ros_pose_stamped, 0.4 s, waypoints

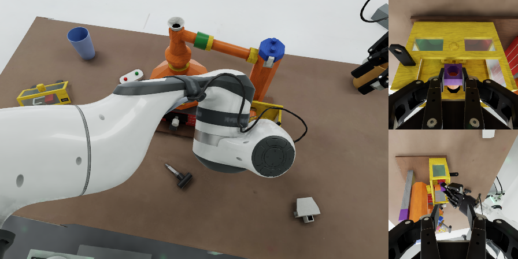R 526 -280 353, -19 50 -85, -98 -6 18, 48. L 515 -99 123, 61 -1 -79, 1 100 0, 30. Camera 140 4 763, 45 8 -89, 19 -98 1
right_pose: {position: {x: 0.5264, y: -0.2801, z: 0.3525}, orientation: {x: -0.684, y: 0.674, z: 0.252, w: 0.118}}
right_gripper: {position: 0.0478}
left_pose: {position: {x: 0.5148, y: -0.0992, z: 0.1234}, orientation: {x: 0.006, y: 0.946, z: -0.003, w: 0.325}}
left_gripper: {position: 0.0304}

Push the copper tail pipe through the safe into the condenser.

right_pose: {position: {x: 0.5265, y: -0.2803, z: 0.3522}, orientation: {x: -0.685, y: 0.674, z: 0.251, w: 0.118}}
right_gripper: {position: 0.0481}
left_pose: {position: {x: 0.5196, y: -0.0970, z: 0.1256}, orientation: {x: 0.011, y: 0.944, z: 0.000, w: 0.329}}
left_gripper: {position: 0.0000}
